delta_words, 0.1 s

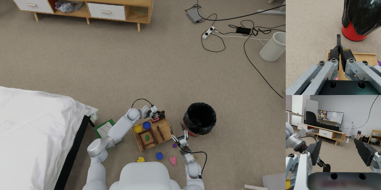R 207 1105 394, -31 -20 93, 94 -18 28, 70. L 133 1314 581, 76 58 31, 41 -4 -91, 7. Camera 1562, -1 87 50, 100 1 0

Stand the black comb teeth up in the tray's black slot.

R right 1 tipaway 0 open 1 L left 14 up 25 near 16 tipnear 6 ccw 3 tipright 7 close 7
